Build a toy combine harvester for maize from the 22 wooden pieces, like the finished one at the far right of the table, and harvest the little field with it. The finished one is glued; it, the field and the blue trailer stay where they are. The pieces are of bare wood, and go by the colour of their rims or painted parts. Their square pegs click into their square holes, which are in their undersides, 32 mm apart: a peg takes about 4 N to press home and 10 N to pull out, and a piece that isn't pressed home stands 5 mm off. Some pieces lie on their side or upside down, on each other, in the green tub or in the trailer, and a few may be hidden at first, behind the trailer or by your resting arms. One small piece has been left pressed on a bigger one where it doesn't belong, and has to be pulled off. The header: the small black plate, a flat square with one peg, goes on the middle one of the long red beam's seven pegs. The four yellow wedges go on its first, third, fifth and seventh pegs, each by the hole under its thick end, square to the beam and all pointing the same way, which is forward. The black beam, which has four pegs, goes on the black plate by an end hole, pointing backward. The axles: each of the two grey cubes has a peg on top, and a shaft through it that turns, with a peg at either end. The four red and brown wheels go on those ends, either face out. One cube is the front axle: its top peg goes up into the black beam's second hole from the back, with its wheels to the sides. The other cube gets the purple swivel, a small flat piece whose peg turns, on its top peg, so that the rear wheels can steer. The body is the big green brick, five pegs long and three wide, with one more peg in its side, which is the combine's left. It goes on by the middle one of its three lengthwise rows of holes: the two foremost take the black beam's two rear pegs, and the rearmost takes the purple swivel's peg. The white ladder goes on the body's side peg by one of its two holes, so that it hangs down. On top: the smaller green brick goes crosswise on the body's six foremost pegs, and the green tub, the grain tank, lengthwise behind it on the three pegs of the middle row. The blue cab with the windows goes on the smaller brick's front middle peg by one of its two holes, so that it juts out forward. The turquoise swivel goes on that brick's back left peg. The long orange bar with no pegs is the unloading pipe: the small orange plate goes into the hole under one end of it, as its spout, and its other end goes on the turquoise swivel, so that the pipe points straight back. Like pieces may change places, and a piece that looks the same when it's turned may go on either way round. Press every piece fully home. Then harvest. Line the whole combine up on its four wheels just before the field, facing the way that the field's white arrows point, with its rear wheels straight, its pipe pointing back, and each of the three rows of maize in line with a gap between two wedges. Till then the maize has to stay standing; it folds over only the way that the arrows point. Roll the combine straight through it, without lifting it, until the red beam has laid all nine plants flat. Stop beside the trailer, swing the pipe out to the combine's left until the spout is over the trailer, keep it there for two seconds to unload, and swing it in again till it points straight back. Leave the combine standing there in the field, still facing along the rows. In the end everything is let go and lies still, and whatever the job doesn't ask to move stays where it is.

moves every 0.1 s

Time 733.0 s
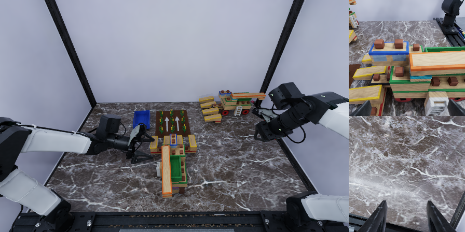C540 R580616356489591539596499527043 L475630354594533502502500400087

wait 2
L504499503
L509498505
L514500504
L517502506
L518500510
